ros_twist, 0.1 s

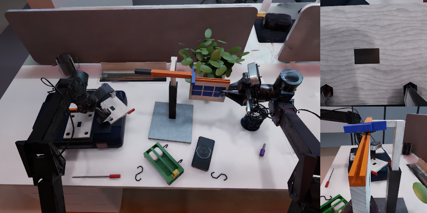R 481 -176 294, 9 100 -1, 100 -9 0, 11. L 512 284 109, 28 -27 -92, -70 -71 0, 74. Camera 4 -4 815, 61 6 -79, 5 -100 -3

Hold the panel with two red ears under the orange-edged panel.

right_twist: {linear: {x: 0.000, y: 0.000, z: 0.000}, angular: {x: 0.00, y: 0.00, z: 0.00}}
right_gripper: {position: 0.000}
left_twist: {linear: {x: -0.070, y: 0.012, z: 0.002}, angular: {x: -0.02, y: -0.01, z: -0.71}}
left_gripper: {position: 0.067}
